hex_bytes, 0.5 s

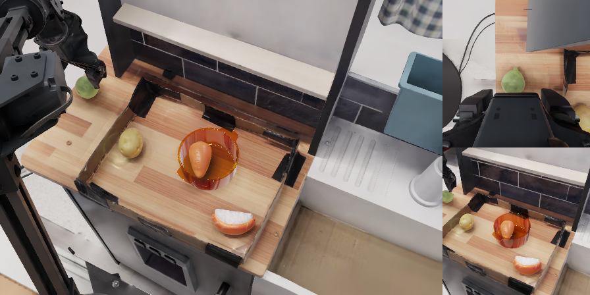R -207 543 437, 4 99 16, 91 3 -42, 56. Camera 751, 0 87 50, 100 0 0

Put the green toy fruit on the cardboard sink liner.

7EA7CD86D7D47F3843000
